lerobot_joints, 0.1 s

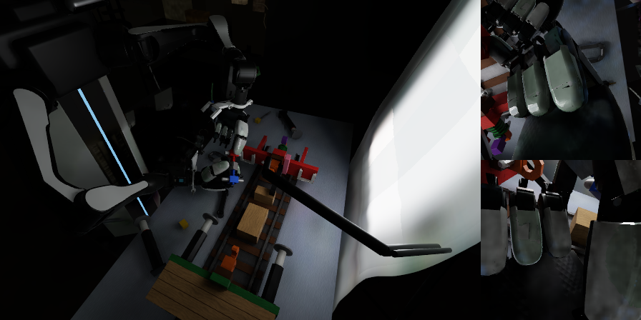R joints -50 -103 62 46 70 69, 380 70 164, 79 -22 57, -56 -61 55, 20, tips 39 92 67, 40 46 71, 23 74 8, 39 72 -5, 53 72 -17. L joints 0 -54 52 -10 88 -95, 368 109 186, 70 -49 -52, -48 21 -85, 22, tips 28 -97 73, 31 -48 73, 20 -74 9, 32 -73 -5, 47 -73 -20. Camera 619 -317 679, -32 60 -73, 88 47 0
{"right_j1.pos": -49.9, "right_j2.pos": -102.8, "right_j3.pos": 61.9, "right_j4.pos": 46.0, "right_j5.pos": 70.0, "right_j6.pos": 69.4, "right_grip.pos": 21, "right_thumb_x.pos": 39.2, "right_thumb_y.pos": 92.2, "right_thumb_z.pos": 67.0, "right_index_x.pos": 39.7, "right_index_y.pos": 46.0, "right_index_z.pos": 71.3, "right_middle_x.pos": 23.3, "right_middle_y.pos": 73.7, "right_middle_z.pos": 8.2, "right_ring_x.pos": 38.7, "right_ring_y.pos": 71.8, "right_ring_z.pos": -4.9, "right_little_x.pos": 52.8, "right_little_y.pos": 72.4, "right_little_z.pos": -16.6, "left_j1.pos": 0.2, "left_j2.pos": -53.7, "left_j3.pos": 52.1, "left_j4.pos": -10.1, "left_j5.pos": 87.5, "left_j6.pos": -94.7, "left_grip.pos": 23, "left_thumb_x.pos": 27.9, "left_thumb_y.pos": -97.3, "left_thumb_z.pos": 72.5, "left_index_x.pos": 30.9, "left_index_y.pos": -48.1, "left_index_z.pos": 73.0, "left_middle_x.pos": 19.5, "left_middle_y.pos": -73.9, "left_middle_z.pos": 8.9, "left_ring_x.pos": 32.0, "left_ring_y.pos": -72.9, "left_ring_z.pos": -4.8, "left_little_x.pos": 47.4, "left_little_y.pos": -72.7, "left_little_z.pos": -19.9}

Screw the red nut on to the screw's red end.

{"right_j1.pos": -50.3, "right_j2.pos": -105.7, "right_j3.pos": 65.3, "right_j4.pos": 43.2, "right_j5.pos": 72.8, "right_j6.pos": 71.4, "right_grip.pos": 0, "right_thumb_x.pos": 39.2, "right_thumb_y.pos": 92.7, "right_thumb_z.pos": 67.2, "right_index_x.pos": 39.8, "right_index_y.pos": 45.6, "right_index_z.pos": 71.5, "right_middle_x.pos": 23.3, "right_middle_y.pos": 73.7, "right_middle_z.pos": 8.2, "right_ring_x.pos": 38.6, "right_ring_y.pos": 71.8, "right_ring_z.pos": -5.0, "right_little_x.pos": 52.8, "right_little_y.pos": 72.4, "right_little_z.pos": -16.7, "left_j1.pos": 1.1, "left_j2.pos": -54.4, "left_j3.pos": 55.0, "left_j4.pos": -15.1, "left_j5.pos": 88.0, "left_j6.pos": -95.0, "left_grip.pos": 0, "left_thumb_x.pos": 27.6, "left_thumb_y.pos": -97.4, "left_thumb_z.pos": 72.7, "left_index_x.pos": 30.9, "left_index_y.pos": -48.0, "left_index_z.pos": 73.1, "left_middle_x.pos": 19.5, "left_middle_y.pos": -73.9, "left_middle_z.pos": 8.9, "left_ring_x.pos": 32.1, "left_ring_y.pos": -72.9, "left_ring_z.pos": -4.7, "left_little_x.pos": 47.3, "left_little_y.pos": -72.7, "left_little_z.pos": -19.9}
